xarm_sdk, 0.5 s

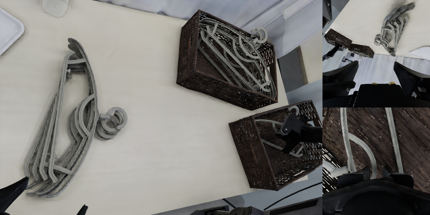R 275 -651 66, 22 -18 -96, -78 56 -29, 25. L 133 183 246, 60 -57 -57, 50 82 -28, 99. Camera 162 206 684, 26 -45 -85, -8 -89 45
right.set_servo_cartesian([274.6, -650.8, 66.4, -163.4, -1.1, -126.2])
right.set_gripper_position(213)
left.set_servo_cartesian([132.9, 183.3, 246.1, -153.6, 50.8, 169.3])
left.set_gripper_position(841)

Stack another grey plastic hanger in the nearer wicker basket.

right.set_servo_cartesian([285.3, -641.4, 214.9, -160.2, -2.2, -124.7])
right.set_gripper_position(218)
left.set_gripper_position(850)
